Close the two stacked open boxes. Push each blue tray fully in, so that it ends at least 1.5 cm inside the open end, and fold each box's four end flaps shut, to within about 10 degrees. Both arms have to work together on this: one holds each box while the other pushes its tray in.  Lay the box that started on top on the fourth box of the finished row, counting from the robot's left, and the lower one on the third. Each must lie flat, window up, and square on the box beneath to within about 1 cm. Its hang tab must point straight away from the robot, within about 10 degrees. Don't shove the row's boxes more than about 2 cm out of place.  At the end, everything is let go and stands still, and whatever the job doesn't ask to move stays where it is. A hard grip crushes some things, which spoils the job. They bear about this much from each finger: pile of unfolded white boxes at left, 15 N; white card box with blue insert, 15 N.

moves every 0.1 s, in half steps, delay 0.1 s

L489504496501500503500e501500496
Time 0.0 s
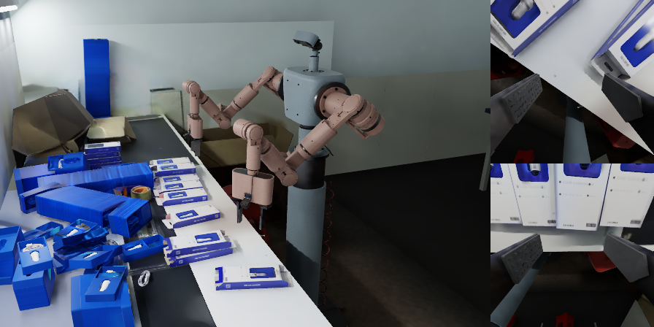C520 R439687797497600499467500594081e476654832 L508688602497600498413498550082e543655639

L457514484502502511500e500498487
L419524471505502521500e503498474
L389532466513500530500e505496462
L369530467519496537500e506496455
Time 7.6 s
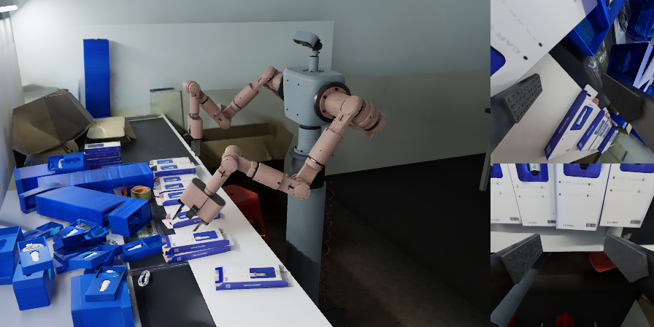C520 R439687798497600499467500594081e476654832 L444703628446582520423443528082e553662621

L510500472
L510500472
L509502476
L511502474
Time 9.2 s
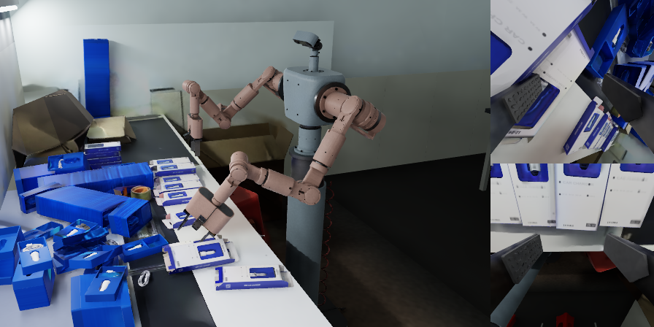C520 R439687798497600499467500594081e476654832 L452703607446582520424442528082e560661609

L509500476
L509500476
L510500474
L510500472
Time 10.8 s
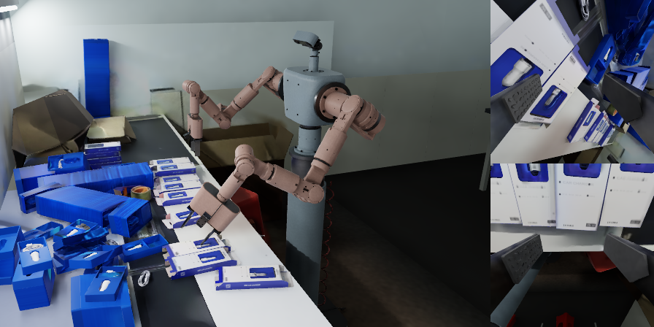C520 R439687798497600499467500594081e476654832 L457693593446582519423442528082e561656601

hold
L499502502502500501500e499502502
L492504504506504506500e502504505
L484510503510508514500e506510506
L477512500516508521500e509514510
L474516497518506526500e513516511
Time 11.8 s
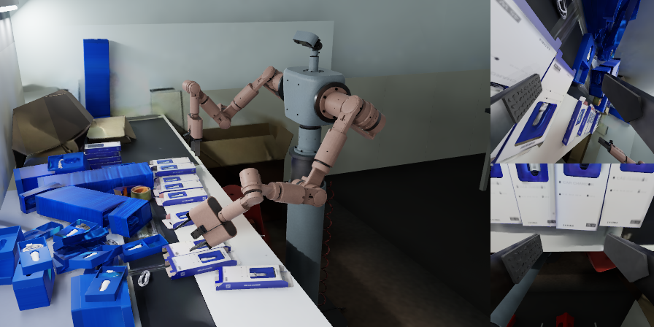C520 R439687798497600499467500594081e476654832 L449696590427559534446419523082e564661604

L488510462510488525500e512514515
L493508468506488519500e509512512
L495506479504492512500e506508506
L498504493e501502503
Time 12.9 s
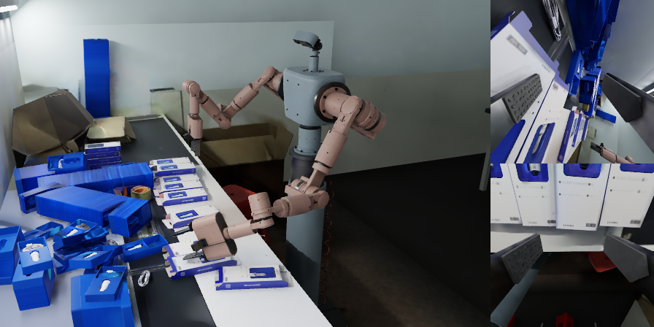C520 R439687798497600499467500594081e476654832 L447698583415543531460410515082e567664607

L498506499
L498506499
hold
L498504499
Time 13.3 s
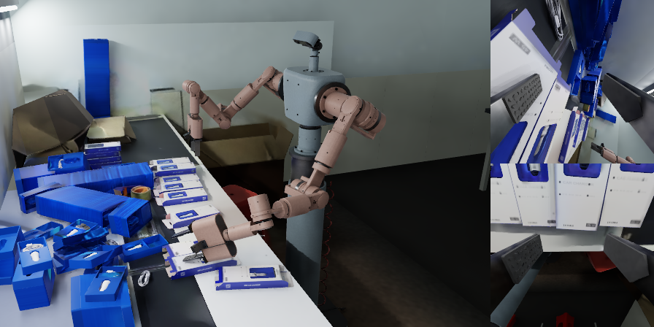C520 R439687798497600499467500594081e476654832 L447700583415543531460410515082e566664607

L498504499
L498504499
L498504499
L498504499
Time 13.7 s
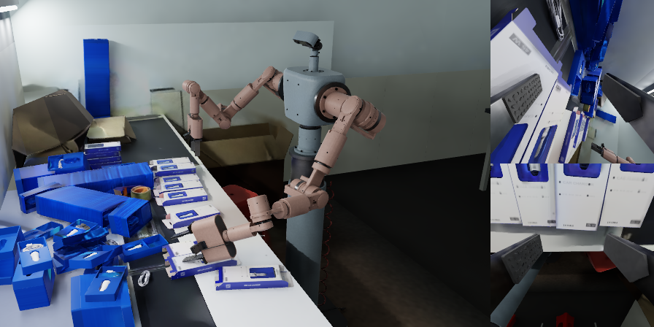C520 R439687798497600499467500594081e476654832 L446700583415542531460409515082e566663607

L500504500
L500504500
L500506500
L500506500
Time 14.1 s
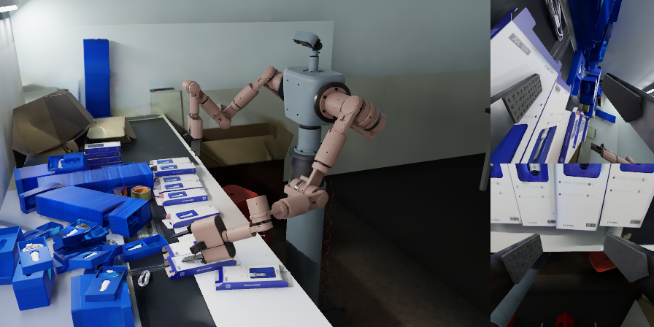C520 R439687798497600499467500594081e476654832 L446700583415542532461409514082e566663607

L500500500
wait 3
L500502500
L500504500
L500504500
L500500500
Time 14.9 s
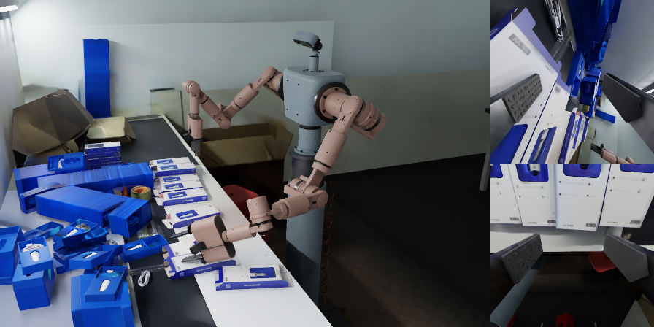C520 R439687798497600499467500594081e476654832 L445700583415542531461409514082e566663607

hold
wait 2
L504502501
L506504502
L515504505
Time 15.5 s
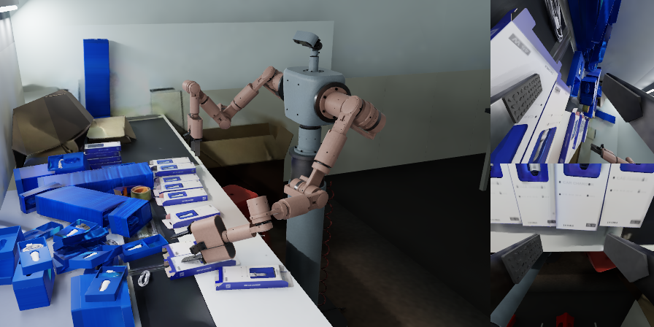C520 R439687798497600499467500594081e476654832 L446700583414541531461409514082e566664607

L524502509500502500500
L530504511
L530504511500504500500
L529504513
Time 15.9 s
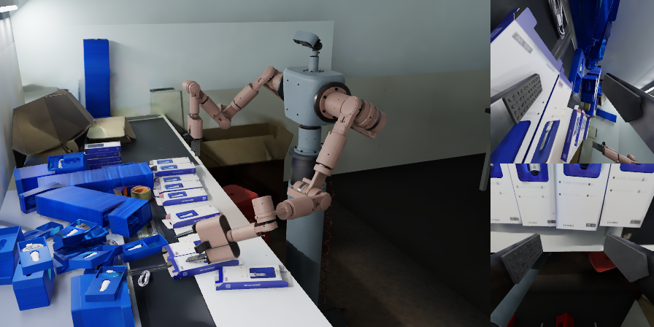C520 R439687798497600499467500594081e476654832 L450700584414541531462409516082e570666608

L528502512501504498500
L529504513
L524502509
L524502509500504500500
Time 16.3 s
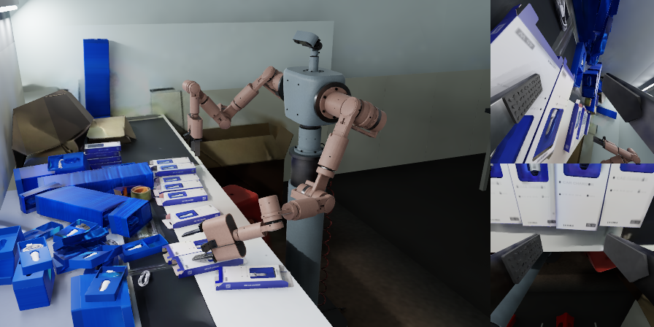C520 R439687798497600499467500594081e476654832 L455700586415541533462409517082e573669610

L528504510
L530502511
L529502513501504498500
L529504513
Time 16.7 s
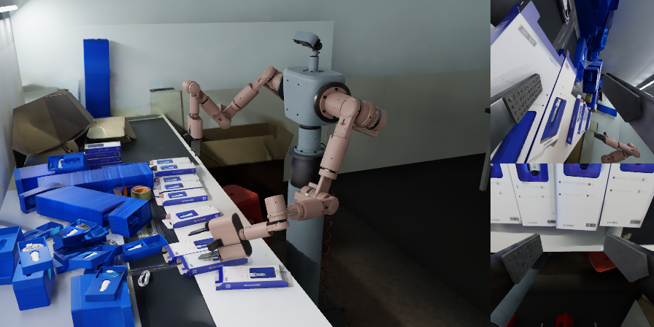C520 R439687798497600499467500594081e476654832 L460700588416541535462409517081e577671611

L528502510500504500500
L530504511
L526504510
L524502511503504499500
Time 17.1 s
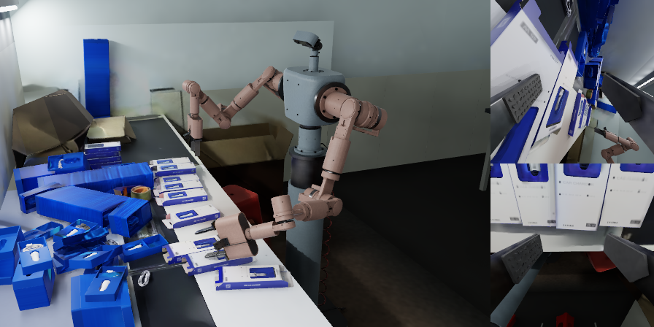C520 R439687798497600499467500594081e476654832 L466700590417541537463409518081e581673612

L528504512
L530502511500504500500
L530502511
L530504511
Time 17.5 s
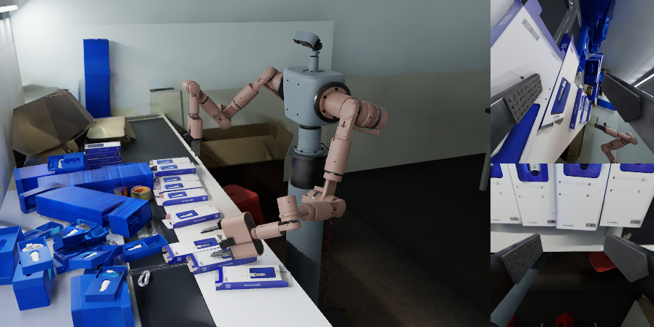C520 R439687798497600499467500594081e476654832 L471700592417541539464409518081e584675613

L529504513501504498500
L529502513
L526502511
L526504510500504500500
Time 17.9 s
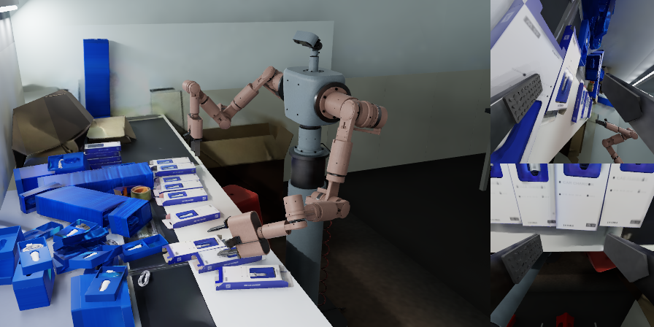C520 R439687798497600499467500594081e476654832 L477700594418541540464409519081e588677614

L528504510
L530502511501504498500
L530504511
L530504511
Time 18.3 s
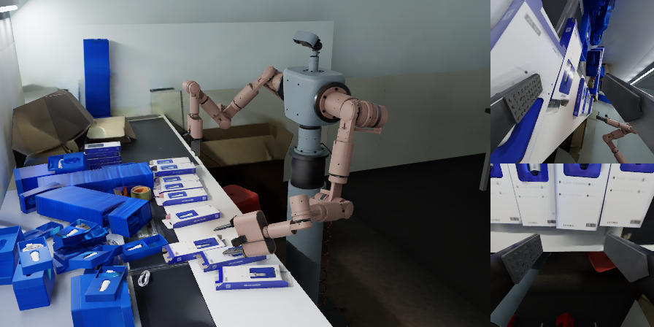C520 R439687798497600499467500594081e476654832 L482700597419541543464409520081e592678615

L530502511501504498500
L529504513
L524502509
L524502509500502500500
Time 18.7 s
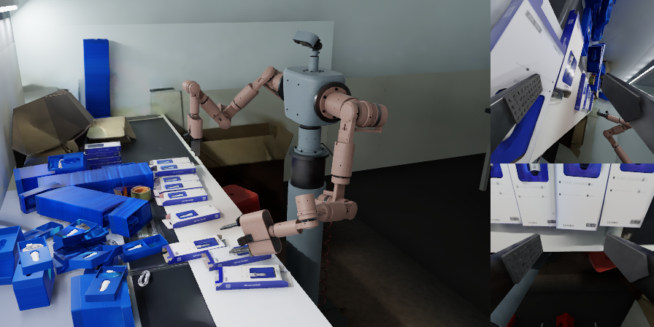C520 R439687798497600499467500594081e476654832 L487700598420541544464409521081e596679616

L524504509
L524504511501504498500
L522504510
L519502507
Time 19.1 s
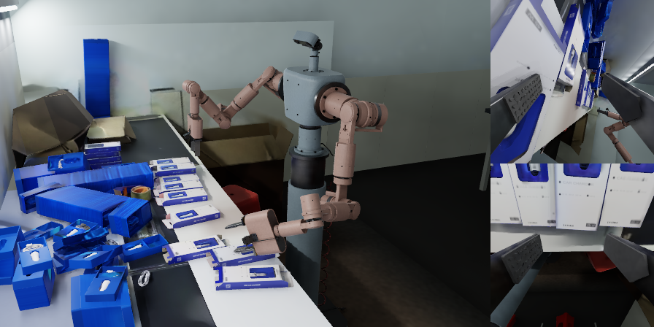C520 R439687798497600499467500594081e476654832 L491700600421541545465409521081e599680617

L517502506
L517504506500502500500
L515502505
L513502505e495502509
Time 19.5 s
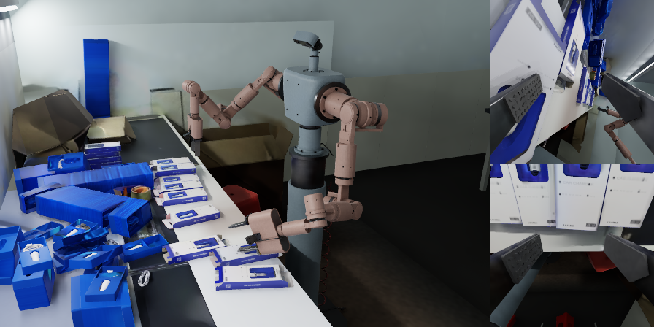C520 R439687798497600499467500594081e476654832 L494700601421541546465409522081e601680618

L512504507e494502511
L511502506501502498500
L509502503
L509504503
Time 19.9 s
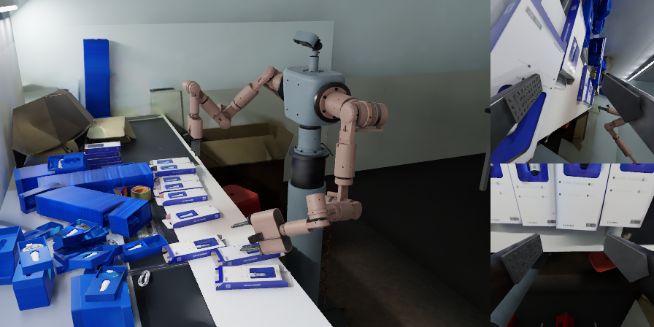C520 R439687798497600499467500594081e476654832 L496700602422541546465409522081e601681619

L509504505
L511504504
L509502503
L508502503e492500505
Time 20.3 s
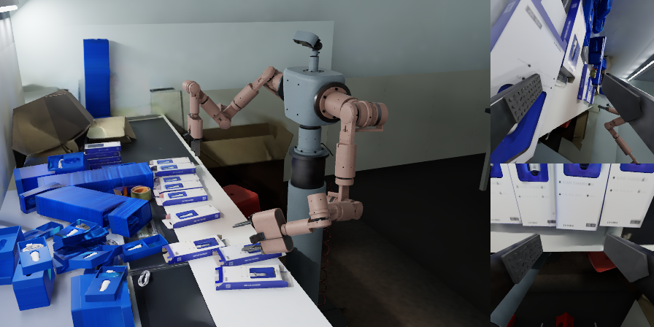C520 R439687798497600499467500594081e476654832 L498700602422541547465409522081e602681619

L508504503501502498500e490500505
L505502504
L506502502
L506502502
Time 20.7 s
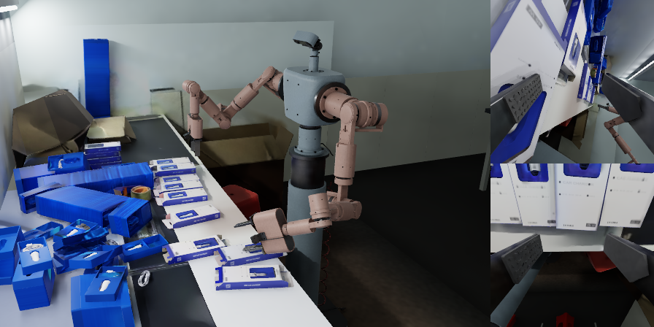C520 R439687798497600499467500594081e476654832 L499700603422541547465409522081e601681620

L506502502
L508502503
L508504503
L507504505
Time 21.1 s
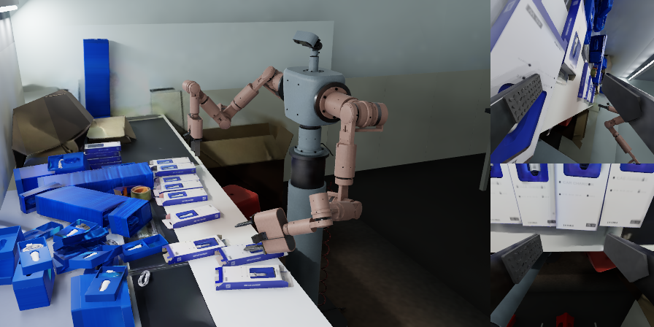C520 R439687798497600499467500594081e476654832 L500700603422542547465409522081e601681621

L507502505e492502510
L506502502e490502509
hold
hold
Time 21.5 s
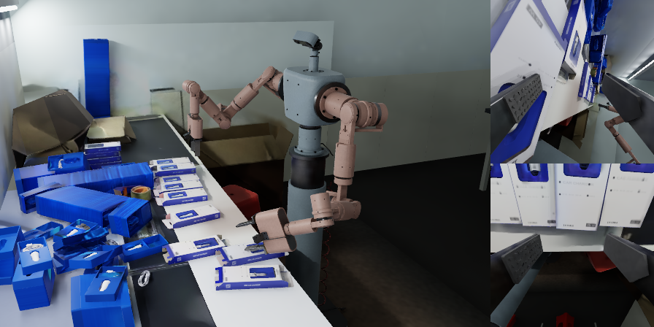C520 R439687798497600499467500594081e476654832 L501700603422542547465409522081e601681622

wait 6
L506504502
L508506503
L519506507
L526504511
L531504513
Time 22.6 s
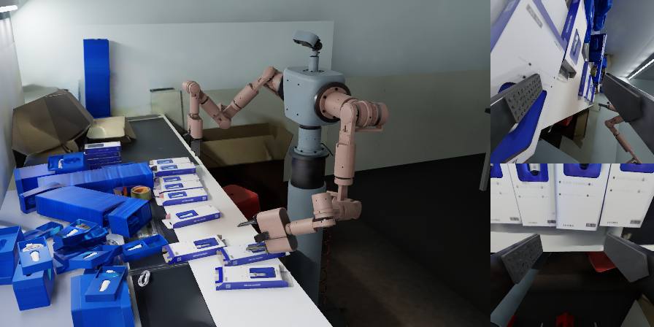C520 R439687798497600499467500594081e476654832 L502700604422541547465409523081e602682623

L530504511
L532504512e508504520
L530504511e505504521
L529504513
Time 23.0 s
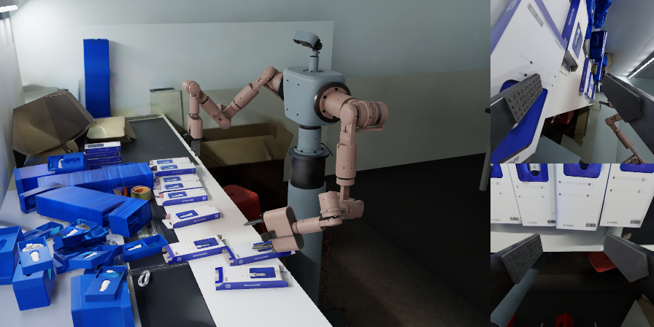C520 R439687798497600499467500594081e476654832 L508700606422541547466409523081e605683626

L528504512
L524504511
L519504507
L527464484500502500471
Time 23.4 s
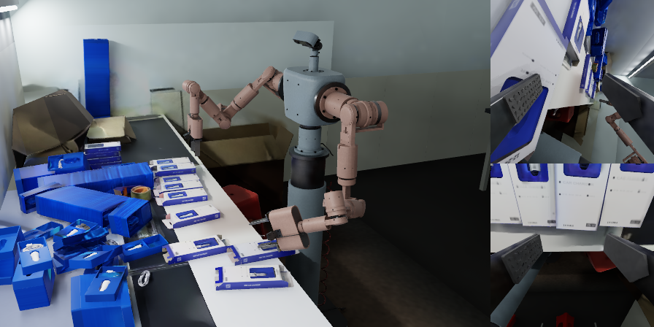C520 R439687798497600499467500594081e476654832 L513700608422541547466409523081e607683628

L537424462500502500471e492488452
L524446468498502499488e489490466
L503478486
L498496499
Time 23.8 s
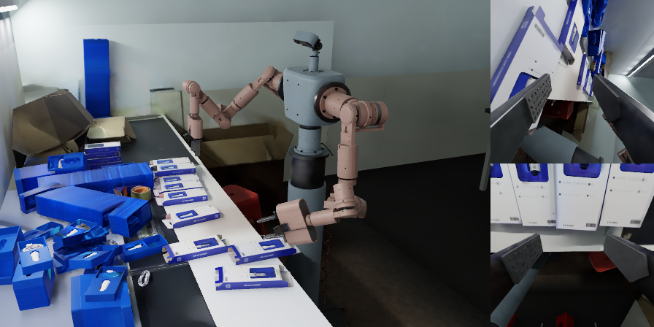C520 R439687798497600499467500594081e476654832 L518692603423543548464410523055e607682623

hold
hold
L505502504502498505500e503504514
L521510512509494512500e512510543
L545520523518486521500e523514578
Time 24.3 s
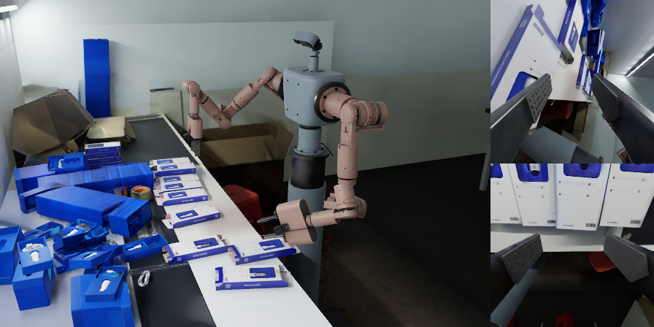C520 R439687798497600499467500594081e476654832 L519692603422540548466408521054e608682626

L567528526523476530500e532514612
L589534526524466534500e537508633
L609534522519454535500e538496641
L622532516513446530500e534486640
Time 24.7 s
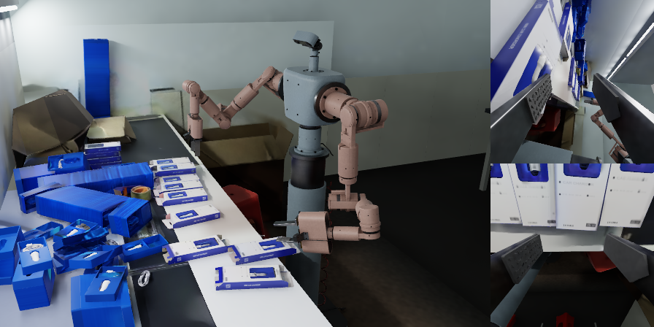C520 R439687798497600499467500594081e476654832 L534698608408515535486401505054e614684647

L623528513507446522500e526478622
L607520511504456512500e519476594
L569512508502470505500e510482559
L528504504501488503500e504492525
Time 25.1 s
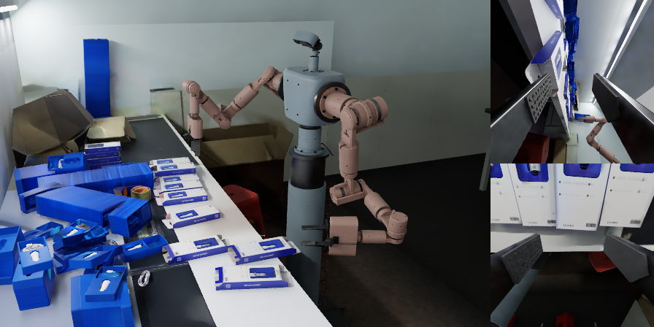C520 R439687798497600499467500594081e476654832 L556703610400501503499400500054e619681669

L506500502
hold
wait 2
L498512499
L494524500
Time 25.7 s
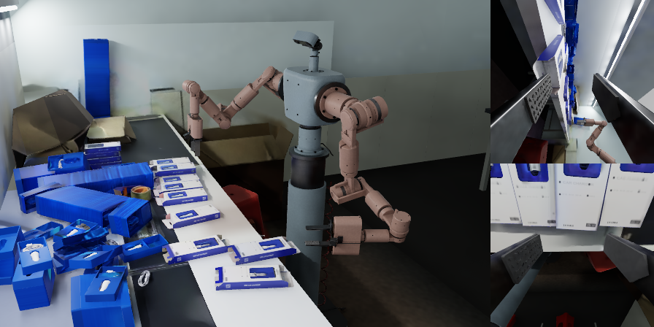C520 R439687798497600499467500594081e476654832 L559703610400500500500400499054e619680671

L492528499
L492528497
L494528498501500498500
L494528500
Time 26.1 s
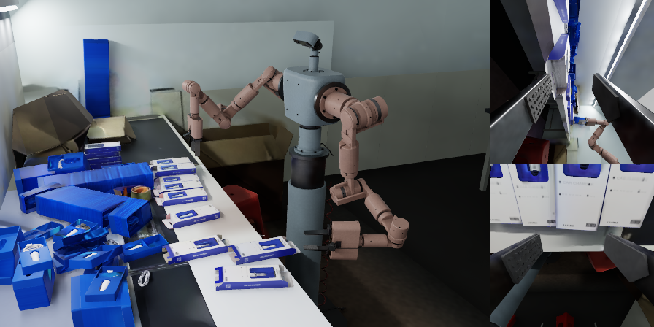C520 R439687798497600499467500594081e476654832 L557709611400500501500400499054e619680670

L494524500
L485518499
L477514498
L472510501
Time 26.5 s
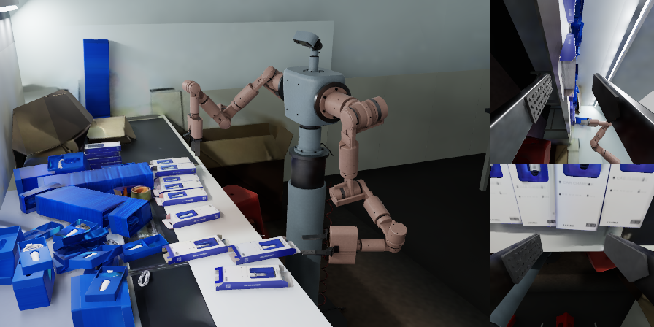C520 R439687798497600499467500594081e476654832 L555713610400501501499400499054e618681668

L478508501e476502496
L478504501e475502497
L474500497
L470498500
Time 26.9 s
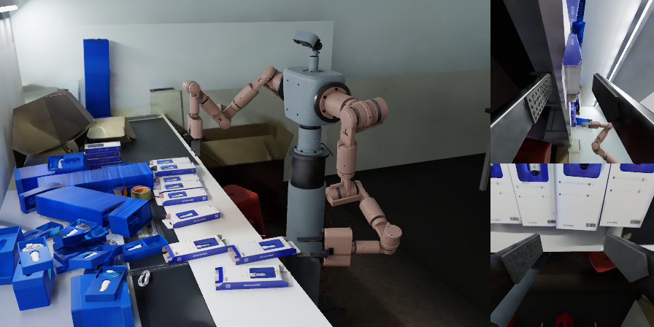C520 R439687798497600499467500594081e476654832 L551715610400501501499400499054e614681667

L470498502
L470500500
L470500500
L478500501
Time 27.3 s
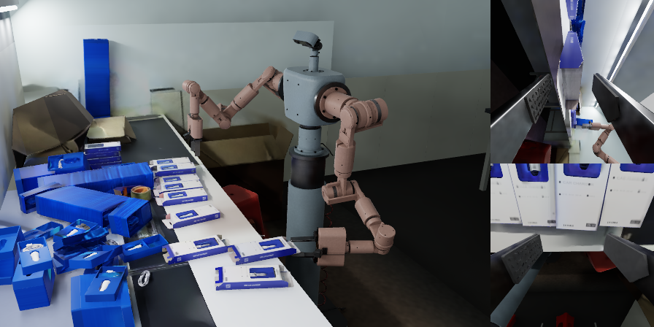C520 R439687798497600499467500594081e476654832 L545715610400501501499400500054e610681668

L478498501
L475500499
L470500500
L470500502
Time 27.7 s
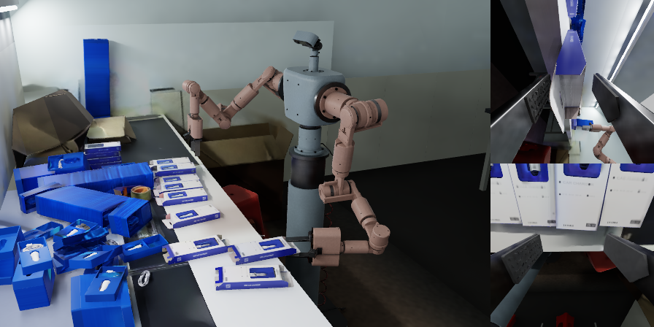C520 R439687798497600499467500594081e476654832 L540715610400501501499400500054e607681669

L470498502e468498499
L470498500e467498498
L479498499
L492500499498500499495
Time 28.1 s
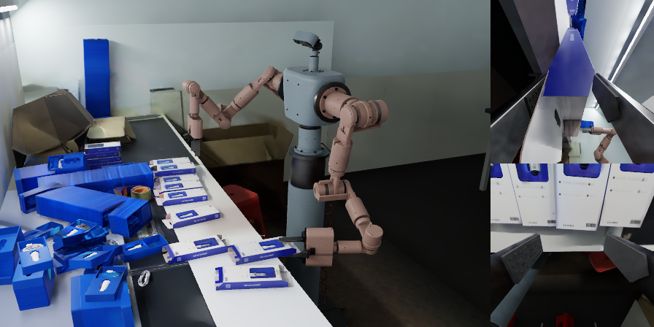C520 R439687798497600499467500594081e476654832 L534715610400501500499400500054e602681669

L498500499498500499495
L500500500500500500495
L500500500502500501495
L499500502500500500495
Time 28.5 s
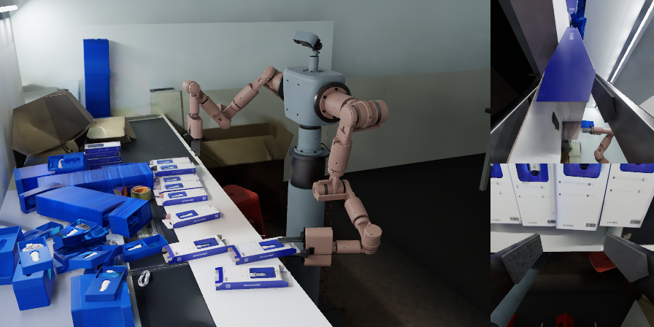C520 R439687798497600499467500594081e476654832 L534715610400501501499400500049e601681669

L498500499500500500495
L498500499500500500495
L500500500500500500495
L500500500500500500495
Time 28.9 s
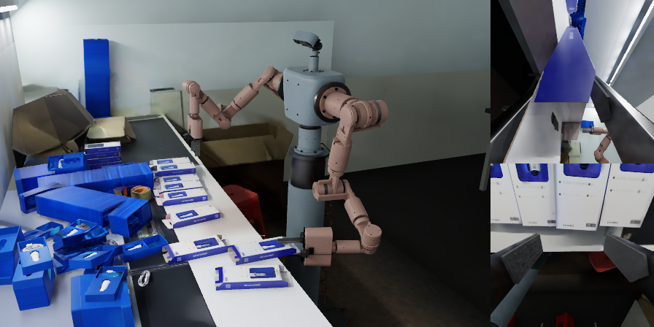C520 R439687798497600499467500594081e476654832 L533715610400501501499400500043e601681669

L500500500500500500495
L500500500500500500495
L500500500500500500495
L500500500500500500495
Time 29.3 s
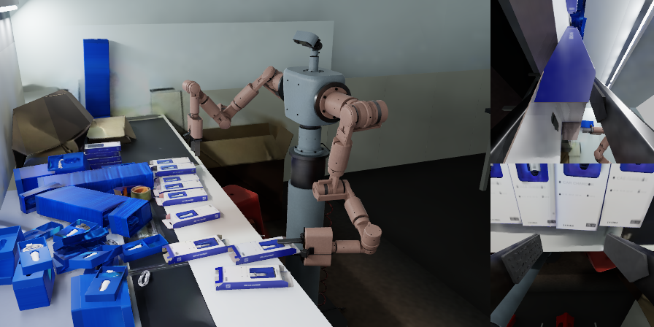C520 R439687798497600499467500594081e476654832 L533715610400501501499400500037e601681669

L500500500500500500495
L500500500500500500495
L500500500500500500495
L500500500500500500495
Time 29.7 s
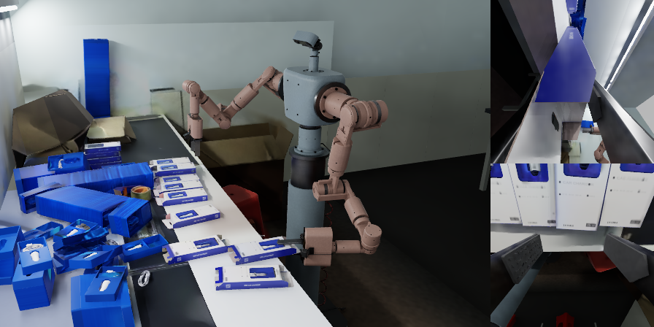C520 R439687798497600499467500594081e476654832 L533715610400501501499400500031e601681669

L500500500500500500495
hold
hold
hold
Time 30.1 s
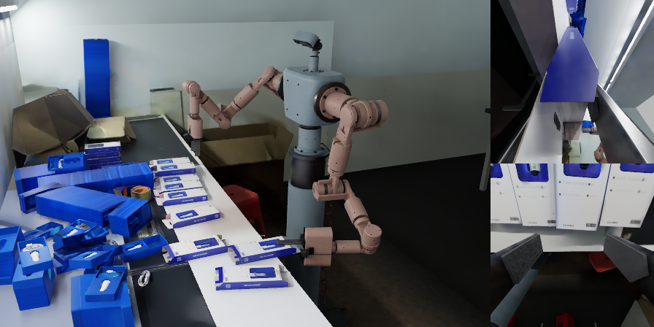C520 R439687798497600499467500594081e476654832 L533715610400501501499400500029e601681669

L500472500500500500507
L500444500
L500434500
L499434502
L499460502
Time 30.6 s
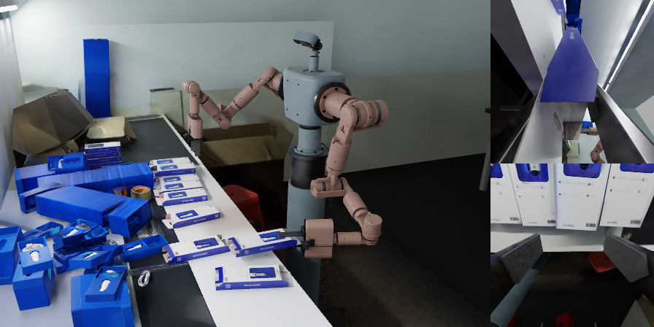C520 R439687798497600499467500594081e476654832 L534704610400501500499400500029e599680672

L499488502e485498499
Le489500496
hold
hold
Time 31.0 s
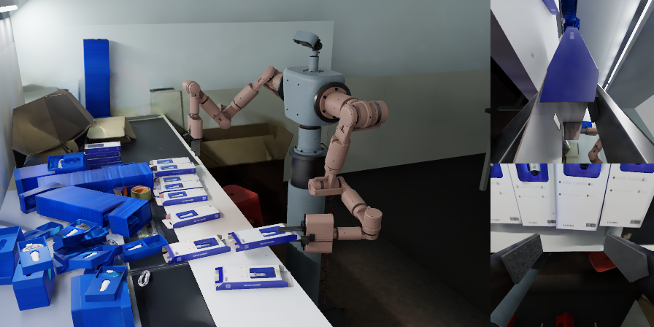C520 R439687798497600499467500594081e476654832 L533701610400501500499400500029e597679673

hold
R503502492498498499500e501502498
R508506471491496497500e505506493
R519510441479492493500e509512488
R532512412470488489500e515518482
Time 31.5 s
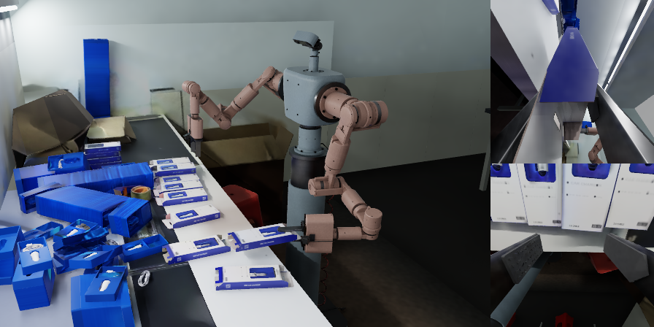C520 R440687793499600494464505593081e477655830 L533701610400501500499400500029e597679673

R545508387462486486500e520524475
R557498367453484483500e524526470
R568482354446484478500e529530468
R575462351441488474500e531530467
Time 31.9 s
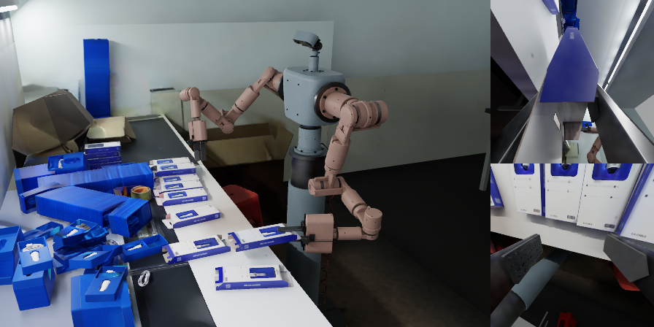C520 R450688769511593466457536583081e481659826 L533701610400501500499400500029e597679673

R578438354436490470500e534530465
R579416365435494468500e538530465
R573398382436496466500e538530465
R561386401436498464500e538526465
